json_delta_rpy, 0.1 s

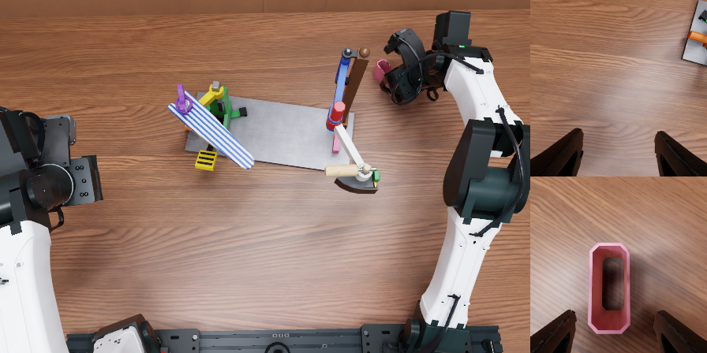R 550 -272 36, 41 27 -87, 53 -85 -1, 59. L 269 324 231, 45 5 -89, 10 -99 0, 51. Camera 27 32 912, 33 -1 -95, -2 -100 0

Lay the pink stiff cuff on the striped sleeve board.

{"right": {"position": {"x": -0.2, "y": 0.2, "z": -0.4}, "grip": 0.62}, "left": {"grip": 0.55}}
